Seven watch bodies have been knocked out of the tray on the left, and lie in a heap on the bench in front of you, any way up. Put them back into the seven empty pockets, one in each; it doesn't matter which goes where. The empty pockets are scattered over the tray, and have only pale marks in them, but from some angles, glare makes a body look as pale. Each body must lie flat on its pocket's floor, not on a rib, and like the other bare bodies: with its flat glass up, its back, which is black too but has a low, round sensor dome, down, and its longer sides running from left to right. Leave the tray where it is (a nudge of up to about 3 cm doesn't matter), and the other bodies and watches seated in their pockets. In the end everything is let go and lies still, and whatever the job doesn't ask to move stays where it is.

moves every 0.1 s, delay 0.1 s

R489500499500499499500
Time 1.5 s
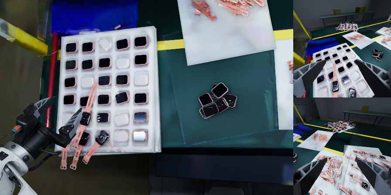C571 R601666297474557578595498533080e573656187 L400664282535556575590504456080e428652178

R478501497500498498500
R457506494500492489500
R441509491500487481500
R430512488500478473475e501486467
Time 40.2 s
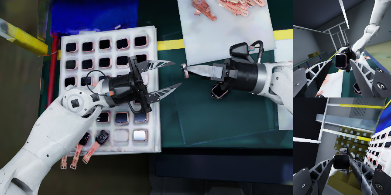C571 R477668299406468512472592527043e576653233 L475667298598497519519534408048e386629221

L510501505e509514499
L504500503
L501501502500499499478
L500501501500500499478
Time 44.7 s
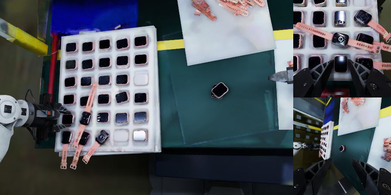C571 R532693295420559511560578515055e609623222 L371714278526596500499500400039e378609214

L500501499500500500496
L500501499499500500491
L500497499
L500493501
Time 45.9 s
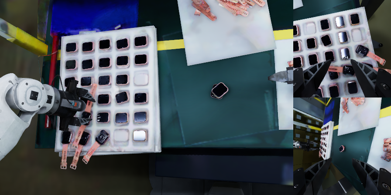C571 R532693295420559511560578515055e609623222 L406699285524597497476503403053e378593223

L566498505498516503500
L568500505498516502500
L569502507499516501500
L569503507499516500500
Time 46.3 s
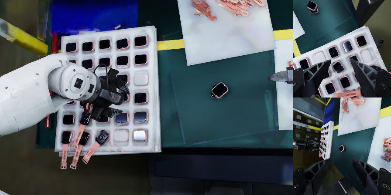C571 R532693295420559511560578515055e609623222 L433698289519598492456502410053e387581248

L569503508499515501500
L568504509499515501500
L568506510500515500500
L568508511500514500500
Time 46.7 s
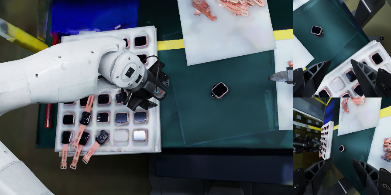C571 R532693295420559511560578515055e609623222 L462700292516598488438501421053e405581268

L568511511499514500500
L567513512499513500500e565511533
L557518510499510500500e563511525
L547521510500509501500
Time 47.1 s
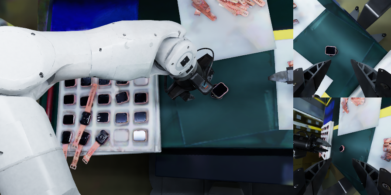C571 R532693295420559511560578515055e609623222 L489705296515598484425500434053e427586281

L527521505500505501500
L514518502
L504511501e515501502
L501504500e511495501
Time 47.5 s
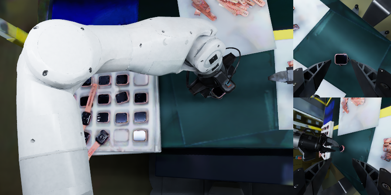C571 R532693295420559511560578515055e609623222 L497712297514598483423500437053e439591284

L497500503
L498499502
hold
hold
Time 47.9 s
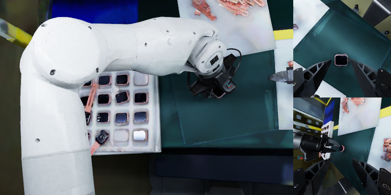C571 R532693295420559511560578515055e609623222 L497712297513598484422500437053e441590284

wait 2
L500508500
L501516500
L500519499e517506501
L500517499500501501500e520502501
Re502493504 L497511502
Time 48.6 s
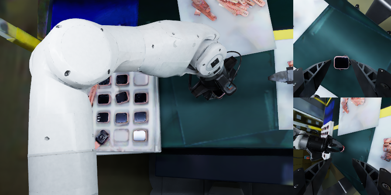C571 R532693295420559511560578515055e609623222 L497718297513598483422500438053e445592284

Re503491505 L499507501
R501497504 L500505499500500500479
R500499502 L500503499500500500479e516492500
L500501500500500500489e515491500
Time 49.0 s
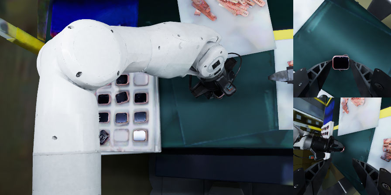C571 R532692296420559511560578515055e610621223 L497719297513598483422500437043e448592284

L498501501501501501490
L498498501501500500490
L498494500500500500490
L497482501
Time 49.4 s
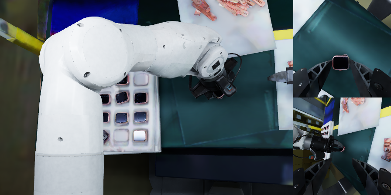C571 R532693295420559510560578515055e610621224 L497719297512598484422500438043e450588284

Re502493504 L497472502500501500490e505469497
R492501500502499499500e500495506 L478464506501508500490e497459495
R485499504505498497500 L457460510502515501490
R466504500514488491500 L442468514501516501490
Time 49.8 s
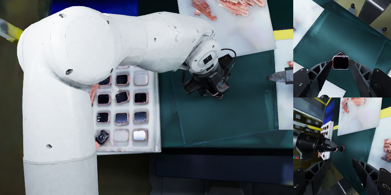C571 R530693296422561512562576518055e609621226 L488706299511598483415500447043e447578282

R452510497523480484500 L438477514501518501490
R444510498527473482500 L434487513501518501490
R445512497528469480500 L433492513500519500490e465495492
R447515499526466479500 L433499513499518500490e463505493
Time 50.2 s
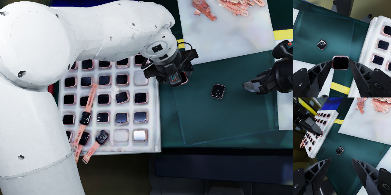C571 R513700297440579513566540564055e603626235 L461699304504598481403499476043e435571280

R448517498524464479500 L435504514499517500490
R455521500519469483500 L445512509499514500490
R462525500514474486500 L453517507499510500490
R478523500507485491500 L472518503499505500490
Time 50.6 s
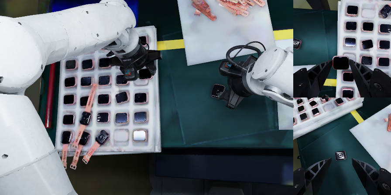C571 R498711297459590514537503593055e591630249 L438703310499598480400499499043e424575278

R486516498502493498500 L487517501
R495510498e494496507 L497509499
R499505496e498495505 L499503499
hold
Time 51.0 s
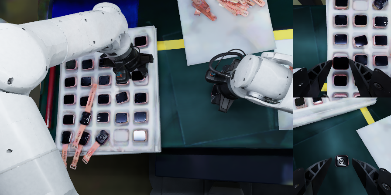C571 R494715297459590513532500595055e585630254 L434708310499598480400499500043e422580279

hold
R500502498
R500502498
hold
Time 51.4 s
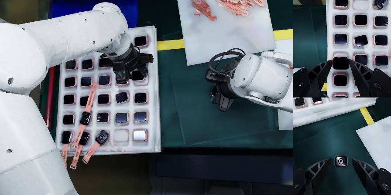C571 R495715297460591513531500595055e585630255 L435708310499598480400499500043e422580279

hold
hold
R500508499499500498500 L501504500501501499490
R501515500499500496500 L502510501503501499490
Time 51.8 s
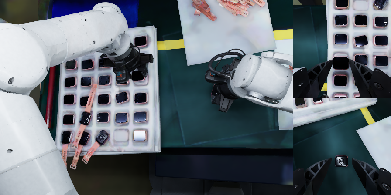C571 R495716297460591513531500595055e584630255 L435708311500598480400500500043e422580279

R500517499499500496500 L501512499
R499517498 L501511497
R499512498 L500507499
R500508498e497497504 L501505500
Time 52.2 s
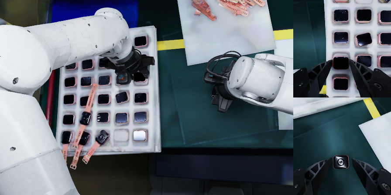C571 R495722297464592512531500595055e582631256 L435712310500598482400500500043e423582279

R500504499500499500478e499494505 L501502501500500499514e509499503
R501500502501499500478 L501501500e510498503
R500499502500500500488 L497500501
R501500500500500500491 L499500501501500501492
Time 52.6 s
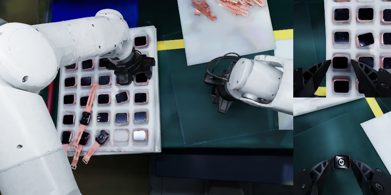C571 R494723297463592512531500595043e581630257 L435713310501598482400501500055e425582280

R501496500500500500491 L500497501501500500491
R500493500500500500491 L500494500500500500495
R500480501500503502490 L500486500
R499469502501505505490 L500480500500499499500
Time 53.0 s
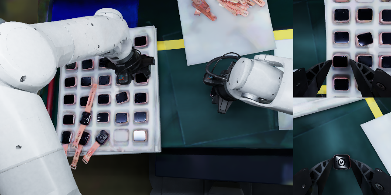C571 R494719296462592512532501595043e584630255 L435710310501598482400501500047e423579279

R494455504501516519490 L504465500500491492507
R491445504500528532490e542506455 L508453498499484485507
R495452500496530539490 L511445499496477477496
R495460497493527541490 L515442499493472472495
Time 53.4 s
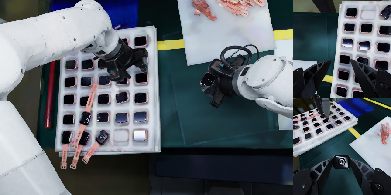C571 R487695300433567531556519581043e594631243 L439693309526595480405521479050e414572272

R496465498489523543490 L515445499489471471500
R492466496487518545490e505520459 L517447498486472470500
R492469499485513545490e493527466 L517452498482475471500e430556446
R487471496483508548490 L526444497478474464500e443559450
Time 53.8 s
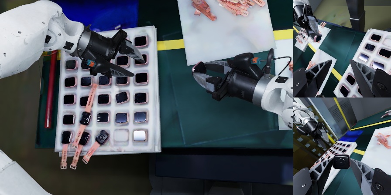C571 R483676302413519546545566559043e597638229 L446675307563575480431543442048e399574261

R484470499484503548490 L529437496472474459500e466545467
R482467501485498549490 L529436494469476458500e481532480
R482468503488495543490 L532448494472483463500e492523492
R481471503490492537490e450531499 L535461494475488469500e498519500
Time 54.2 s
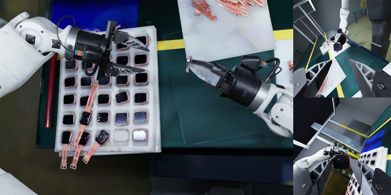C571 R477662302417467546488589544043e585650225 L458655306593533483470540413048e389586254

R484477503494494525490e461521500 L527483495485494483500
R485485502496497514490 L518501494495500496500
R491492500498498506490 L510502498
R497497500 L504501498
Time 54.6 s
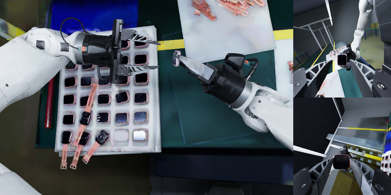C571 R472655303425450543464585537043e574656226 L466651305597517485480532407048e389589254

hold
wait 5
L508504500499502501500
L516507501499504502500
L518508501500503502500
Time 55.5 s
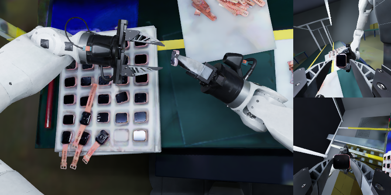C571 R472655303425449543463585537043e573656226 L469652304597518482477530408048e390589256

L516508500
L511506498
L507503497
L503502499500501500478
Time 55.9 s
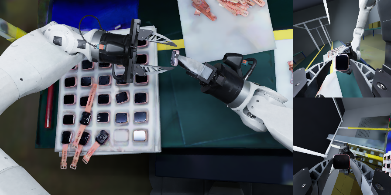C571 R472655303425449543463585537043e573656226 L474655304596519481476530408048e393590259

L501501499500501500478
L500500500500500500488
L500500501500500500490
R500500500500500500514 L500500501500500500490
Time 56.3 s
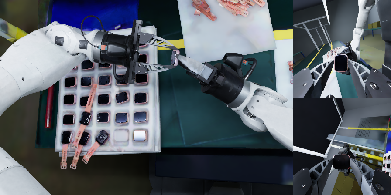C571 R472655303425449543463585537043e573656226 L474655304596519480475530408036e393590260

R500500500500500500513 L500500501500500500490
R501500499500500500508 L497498501
L494497501
R502502499 L482496499500499502490
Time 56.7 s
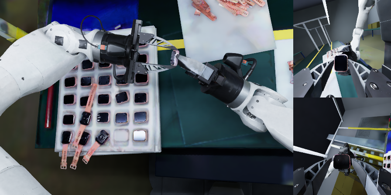C571 R472655303425449543463585537054e573656226 L473655304596519480475530408036e392589258

R504503499 L473495498499499504490
R505504498 L461508485497497514490
R505505498 L453522474496496524490
R507506497 L454528467495494527490
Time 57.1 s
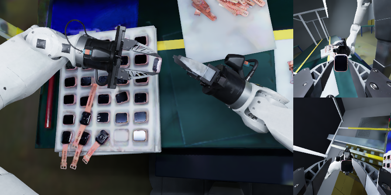C571 R474656302425449543463585537054e574656225 L457660297590539481472520406036e386587247

R509507496 L459531466496493527490
R512507494 L463533464497492526490
R515507492 L466535465498491526490e485540429
R517503492 L470536466499490524490
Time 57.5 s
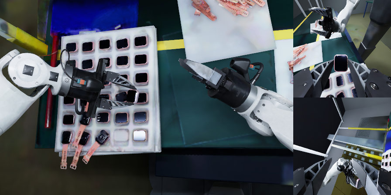C571 R478658300425449543463585537054e577655223 L438677282567574487478503403036e378592224

R517500492 L471537466500489523490
R515496494 L473542465500489523490e510538445
R513496495 L474544465500490522490e512525455
R510496496 L481541469500492516490
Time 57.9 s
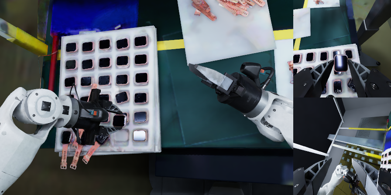C571 R483656297425449542463585537054e581654220 L424695270537593498494500400036e378606202

R507496497 L485540473500493512490
R505497499 L491531481499496507490
R504498500 L498521488
R503500501 L498510496
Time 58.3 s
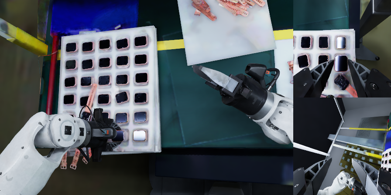C571 R485655296425449542463585537054e584653219 L419708262526597500500500400036e380609196

R502500501e499502496 L499503499
Re498502496
hold
hold
